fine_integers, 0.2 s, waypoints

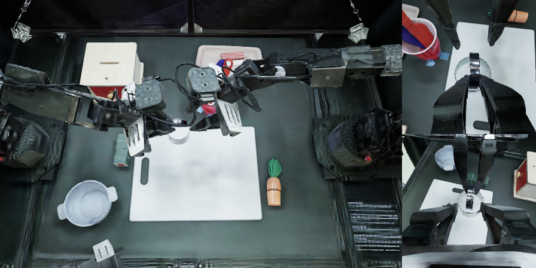R -2 -12 228, -16 71 -68, 97 24 2, 35. L -8 38 203, 14 -71 -69, -98 -20 0, 8. Camera -241 -26 766, 36 -1 -93, 0 -100 1
-174,-1216,22768,-14912,-19145,-6730,3453,-755,3828,20296,19451,-15837,8233,839

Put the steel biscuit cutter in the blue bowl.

706,-3562,24320,-15146,-19031,-6718,3608,-2565,7741,19466,18427,-16852,7802,0
